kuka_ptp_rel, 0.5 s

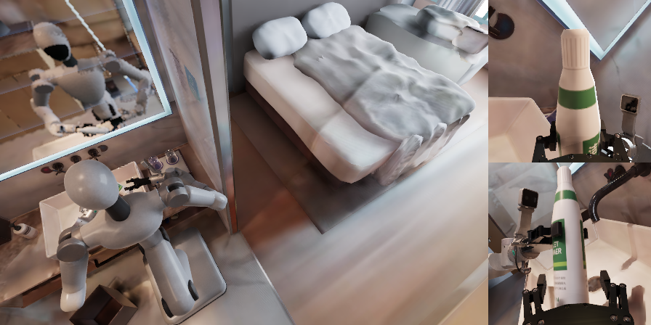R joints -5 36 -22 -107 52 13 46, 336 0 483, 25 97 7, 88 -20 -44, 70. L joints 22 31 6 -121 -64 19 -26, 369 75 520, 63 -78 8, -62 -44 65, 51. Camera -590 -248 1730, 47 -29 -84, -52 -85 0

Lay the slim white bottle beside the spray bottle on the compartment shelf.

R: PTP_REL {A1 3.34, A2 -5.28, A3 -4.42, A4 1.54, A5 -2.83, A6 1.16, A7 -3.77}
R: GRIP(66.4)
L: GRIP(10.2)
